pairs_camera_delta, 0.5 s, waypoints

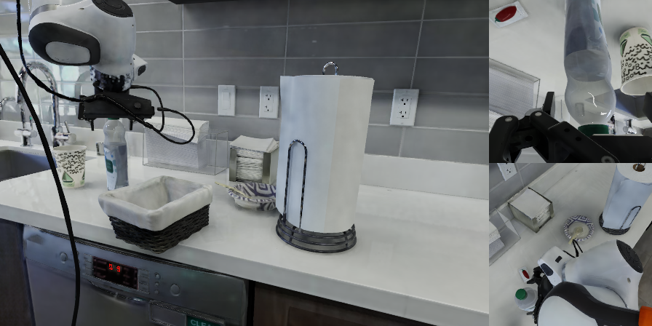R -354 -92 790, -34 57 75, -90 6 -44, 88. Camera 290, 3 -97 -23

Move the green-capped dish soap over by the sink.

position x=+0 y=+9 z=+16 rotation rx=-0.1 ry=+0.2 rz=-0.7
